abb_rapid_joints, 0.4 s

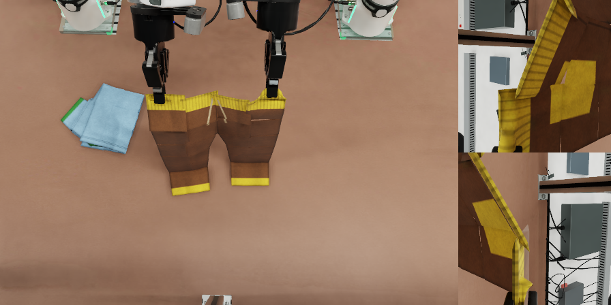R joints 47 0 -2 -110 -42 133 -22, 549 -120 427, 67 -1 -74, 74 -1 67, 12. L joints -39 -2 -6 -110 47 134 17, 541 107 447, 72 -1 -69, -69 1 -72, 12. Camera 873 28 1040, -32 -1 -95, -2 100 0
T_ROB_R: MoveAbsJ [46.5,-0.2,-1.6,-109.9,-42.5,133.4,-21.8], vmax, fine, tool0;
T_ROB_R: g_MoveTo 12.4;
T_ROB_L: MoveAbsJ [-38.8,-1.7,-6.5,-110.4,46.8,133.8,16.9], vmax, fine, tool0;
T_ROB_L: g_MoveTo 11.8;

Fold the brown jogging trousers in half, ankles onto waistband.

T_ROB_R: MoveAbsJ [47.7,-8.4,1.1,-123.4,-50.2,135.4,-10.5], vmax, fine, tool0;
T_ROB_R: g_MoveTo 0.3;
T_ROB_L: MoveAbsJ [-40.1,-7.9,-9.2,-121.0,55.6,135.5,5.1], vmax, fine, tool0;
T_ROB_L: g_MoveTo 0.0;
